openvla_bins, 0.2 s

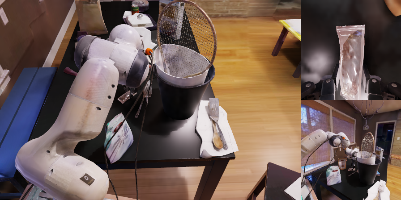R -121 -35 1279, -15 79 59, -74 -48 46, 37. Camera 903, 0 -70 -71

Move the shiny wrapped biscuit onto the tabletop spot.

128 129 129 128 128 128 172
